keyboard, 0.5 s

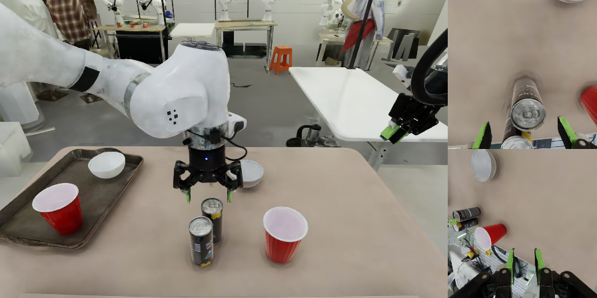R 414 317 543, -53 84 -9, 83 54 13, 30. L -31 430 432, 1 100 0, 100 -1 0, 84. Camera 569, 0 55 83, 100 -1 0

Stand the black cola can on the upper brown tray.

L> d5 f4 s1
